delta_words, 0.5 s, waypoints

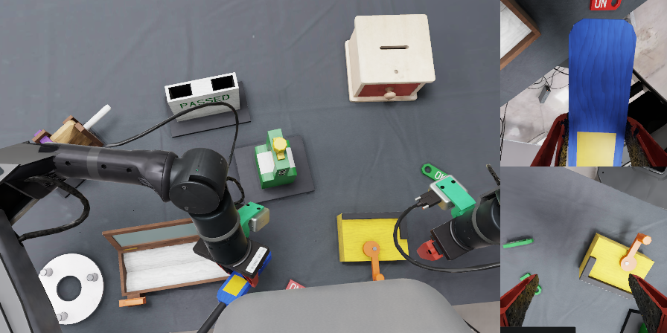R 333 734 38, 1 100 -8, -90 -3 -43, 98. L -15 721 -21, 22 83 -51, 83 -43 -34, 38. Camera 921, 0 98 22, 100 0 0

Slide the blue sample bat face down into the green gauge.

R right 1 down 1 near 2 L right 33 up 27 away 64 tipnear 45 ccw 45 tipleft 15 close 38
